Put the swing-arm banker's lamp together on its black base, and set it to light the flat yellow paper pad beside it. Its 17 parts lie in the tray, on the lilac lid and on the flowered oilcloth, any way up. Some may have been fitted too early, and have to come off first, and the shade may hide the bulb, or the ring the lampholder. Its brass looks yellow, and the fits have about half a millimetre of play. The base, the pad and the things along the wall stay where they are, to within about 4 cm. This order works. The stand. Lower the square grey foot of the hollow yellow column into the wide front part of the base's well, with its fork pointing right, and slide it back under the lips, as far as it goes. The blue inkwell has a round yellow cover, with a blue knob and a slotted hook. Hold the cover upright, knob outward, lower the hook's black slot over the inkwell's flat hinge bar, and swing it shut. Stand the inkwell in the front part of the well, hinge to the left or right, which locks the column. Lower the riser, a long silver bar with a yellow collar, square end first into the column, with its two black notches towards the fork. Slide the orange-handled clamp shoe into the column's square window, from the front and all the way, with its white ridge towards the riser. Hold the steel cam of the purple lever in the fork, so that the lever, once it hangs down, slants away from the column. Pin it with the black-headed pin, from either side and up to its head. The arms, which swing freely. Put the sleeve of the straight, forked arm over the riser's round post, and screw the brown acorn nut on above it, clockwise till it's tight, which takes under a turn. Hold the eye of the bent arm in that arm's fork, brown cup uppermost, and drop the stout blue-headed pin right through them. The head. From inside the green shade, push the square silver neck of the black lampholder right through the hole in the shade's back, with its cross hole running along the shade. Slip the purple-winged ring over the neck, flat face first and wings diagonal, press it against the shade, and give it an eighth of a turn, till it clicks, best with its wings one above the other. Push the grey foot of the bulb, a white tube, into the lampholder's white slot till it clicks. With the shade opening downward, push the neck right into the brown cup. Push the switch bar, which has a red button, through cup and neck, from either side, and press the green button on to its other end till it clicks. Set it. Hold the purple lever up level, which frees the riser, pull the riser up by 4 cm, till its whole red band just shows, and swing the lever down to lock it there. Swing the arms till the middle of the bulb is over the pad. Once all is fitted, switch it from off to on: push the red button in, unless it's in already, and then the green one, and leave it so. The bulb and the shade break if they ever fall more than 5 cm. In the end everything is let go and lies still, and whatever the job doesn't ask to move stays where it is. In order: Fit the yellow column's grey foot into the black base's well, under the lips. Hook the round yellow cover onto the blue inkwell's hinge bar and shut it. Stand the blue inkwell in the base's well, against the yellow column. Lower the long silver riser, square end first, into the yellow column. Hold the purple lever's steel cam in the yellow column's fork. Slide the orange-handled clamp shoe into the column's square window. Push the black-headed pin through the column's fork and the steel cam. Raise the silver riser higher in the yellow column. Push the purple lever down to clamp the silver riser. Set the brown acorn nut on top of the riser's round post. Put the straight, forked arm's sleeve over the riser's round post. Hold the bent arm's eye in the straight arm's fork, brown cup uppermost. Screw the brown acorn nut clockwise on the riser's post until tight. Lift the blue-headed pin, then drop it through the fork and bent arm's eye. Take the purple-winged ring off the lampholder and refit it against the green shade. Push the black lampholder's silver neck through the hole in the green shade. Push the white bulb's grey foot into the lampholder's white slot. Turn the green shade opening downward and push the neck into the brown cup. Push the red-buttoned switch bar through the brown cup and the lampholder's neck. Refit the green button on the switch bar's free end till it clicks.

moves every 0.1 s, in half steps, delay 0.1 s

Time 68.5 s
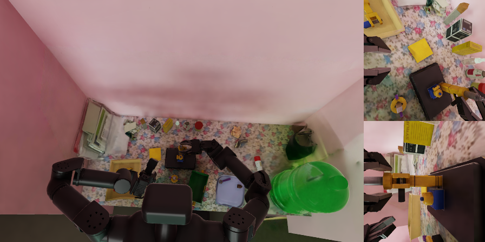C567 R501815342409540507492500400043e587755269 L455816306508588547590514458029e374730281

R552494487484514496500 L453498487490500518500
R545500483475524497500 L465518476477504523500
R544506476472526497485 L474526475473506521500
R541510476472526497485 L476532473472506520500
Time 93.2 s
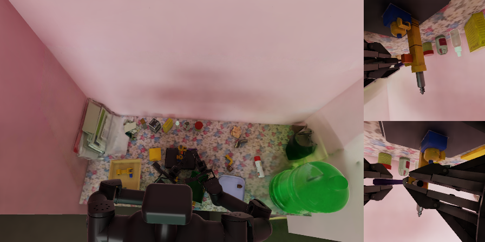C567 R520822340461504592489401500013e588767241 L508823328562512577521402498011e409772268

R483502500
R489502500
R494500500
hold
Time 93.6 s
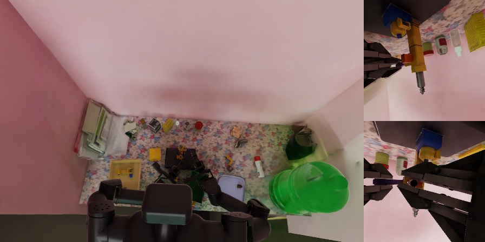C567 R518822340461504592490401500013e587768241 L508823328562512577521402498011e409772268

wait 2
L500500503
L500500506
L501500507
L501500510
L500500511
L500500511
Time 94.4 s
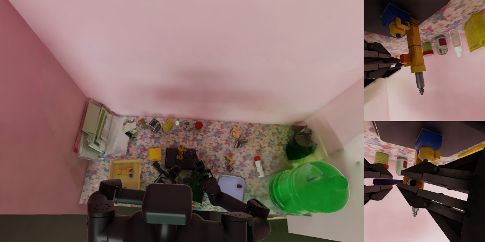C567 R517822340461504592490401500013e587768241 L508823328563512577522402498011e409772268

L500500511
L501500513
L503500514
L501500516
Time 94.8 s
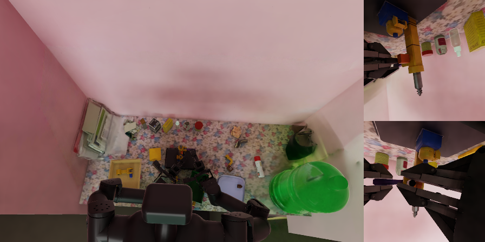C567 R517822340461504592489401500013e587768241 L508823330563512577521402498011e409772269

L500500514
L501500513
L501500513
L500500514
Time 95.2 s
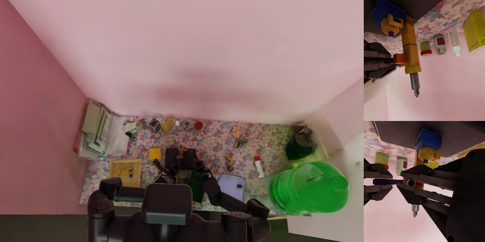C567 R517822340461504592489401500013e587768241 L508823332563512577521402498011e410772269

L500500514
L501500516
L501500510
L500500506
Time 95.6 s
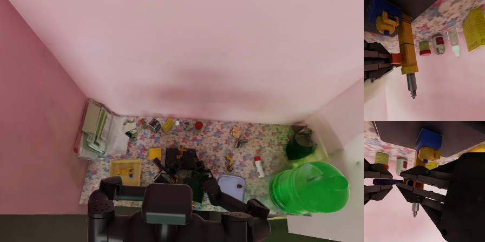C567 R517822340461504592489401500013e587768241 L508823334563512577521402498011e410771270

L500500506
L500500506
L500500506
L500500506
L500500506
L500500503
hold
R500502500500500500514 L501500504
L501498504
L501498504
R503504500499500499494 L501498504
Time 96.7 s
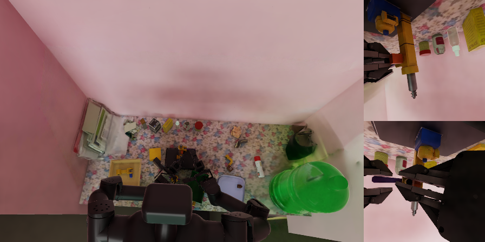C567 R517822340461503592490401499025e587768242 L508823334563512577521402498011e410771270

R503504500499500499491 L501498504500500500514
R504502501499502499493 L501498504500500500508
R504502501 L503498503501500499506
hold
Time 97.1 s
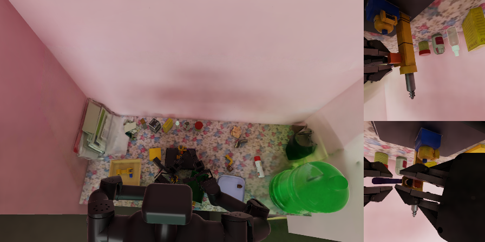C567 R517822340461504592490401500017e587768242 L508823335562512577521402498019e410771271

hold
hold
L489494480501502501500
L476488462
